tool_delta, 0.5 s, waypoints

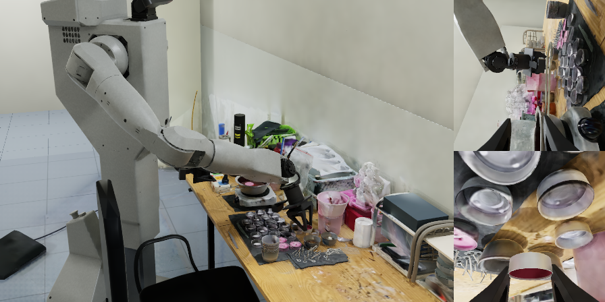R 277 862 1607, 38 88 -28, 61 -1 79, 38. L -51 789 1874, 65 -1 -76, -6 100 -6, 29. Camera 917, 0 34 94, 100 0 0

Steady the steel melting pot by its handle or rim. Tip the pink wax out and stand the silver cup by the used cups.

R518494528499500497489 L500500501499500500501
